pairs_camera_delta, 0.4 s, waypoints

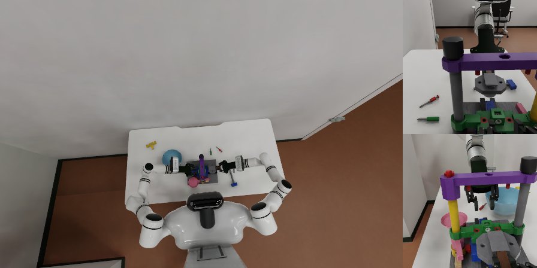R 118 237 1256, -86 24 46, -6 -93 37, 14. L -44 250 1248, 87 11 48, 8 93 -36, 31. Camera 1396, -1 -36 -93

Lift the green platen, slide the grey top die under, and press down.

R: position x=+0 y=+7 z=+8 rotation rx=-0.1 ry=-0.2 rz=-0.3 grip=-14 | L: position x=-1 y=+1 z=+0 rotation rx=+0.1 ry=+0.1 rz=+0.0 grip=+1
